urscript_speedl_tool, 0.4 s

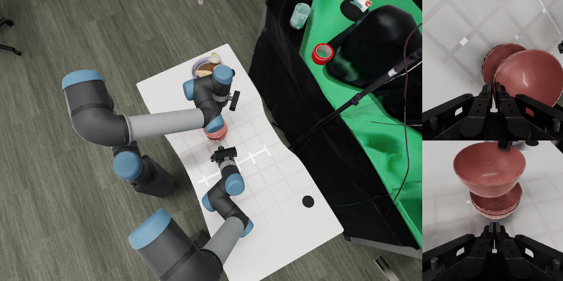R 40 1151 285, -16 71 68, 98 1 22, 1. L 24 1109 449, -6 98 -18, -28 -19 -94, 4. Camera 1267, -1 96 28, 100 1 0

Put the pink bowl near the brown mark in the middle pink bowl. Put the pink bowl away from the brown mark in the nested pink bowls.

speedl(in_tool([0.001, 0.000, 0.000, 0.00, 0.00, 0.00]), a=5) # right
rq_move(255) # right
speedl(in_tool([-0.002, 0.002, 0.002, 0.00, 0.00, 0.00]), a=5) # left
rq_move(255) # left
